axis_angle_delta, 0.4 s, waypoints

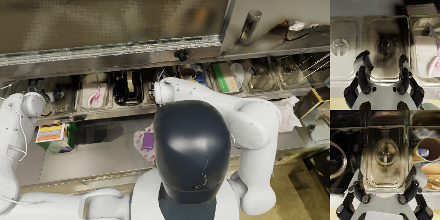R 534 -11 301, 76 0 -65, 0 -100 0, 120. L 548 505 291, 75 0 -66, 0 -100 0, 76. Camera -76 64 1017, 53 -8 -84, -14 -99 0

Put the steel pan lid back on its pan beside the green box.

right position: 0.0 0.1 -0.1; rotation: -0.22 -0.02 0.97 0.4; gripper: 12.0
left position: -1.7 -0.1 1.1; rotation: -0.39 -0.83 0.39 0.7; gripper: 12.0
